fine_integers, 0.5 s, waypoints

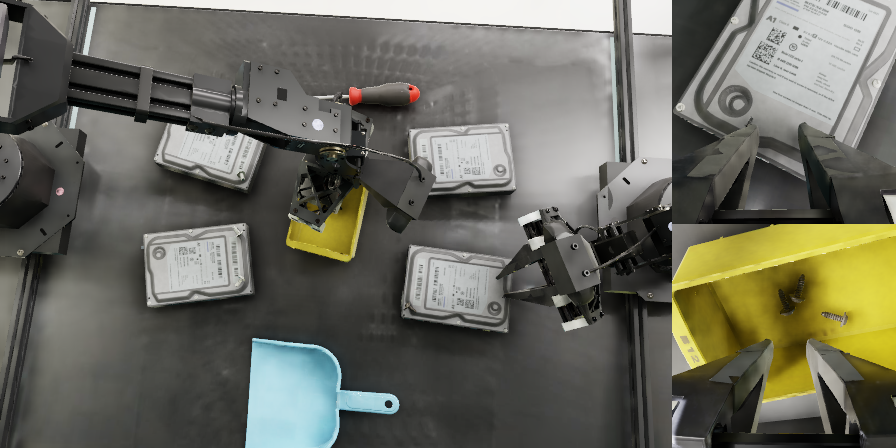R -22 -9 65, 0 -2 -100, 93 -37 1, 18. L 94 240 44, 27 -65 -71, -92 -39 0, 20. Camera 175 22 774, -20 -3 -98, -7 100 -1
-2157,-861,6520,25805,17538,-147,1788,9370,24036,4367,21419,-14216,8812,1982

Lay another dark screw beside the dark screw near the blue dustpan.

-2367,-1142,1852,25739,17561,-179,1813,9294,24222,4179,21502,-14315,8684,1999
